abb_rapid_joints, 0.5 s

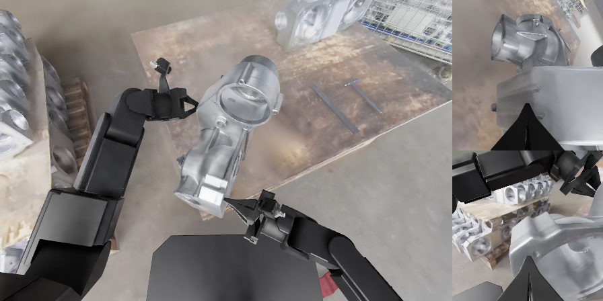R joints 19 17 25 -108 -3 33 -3, 332 20 145, 46 89 -8, 89 -46 0, 0. L joints 16 -15 -13 93 58 -1 -65, 580 98 179, 44 -71 -55, -37 -70 61, 0. Torso joints 160. Base. Camera 219 23 595, 48 0 -88, -1 -100 0
T_ROB_R: MoveAbsJ [18.5,17.1,25.5,-107.9,-2.8,33.5,-2.5], vmax, fine, tool0;
T_ROB_R: g_MoveTo 0.0;
T_ROB_L: MoveAbsJ [16.2,-15.2,-13.2,93.2,58.4,-1.2,-64.7], vmax, fine, tool0;
T_ROB_L: g_MoveTo 0.0;
Set_torso [160.0];
Set_base [0.0,0.0,0.0];

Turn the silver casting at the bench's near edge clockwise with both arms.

T_ROB_R: MoveAbsJ [16.6,12.1,28.3,-105.9,0.1,32.3,-0.7], vmax, fine, tool0;
T_ROB_L: MoveAbsJ [20.2,-14.2,-13.7,89.5,59.8,1.9,-68.8], vmax, fine, tool0;
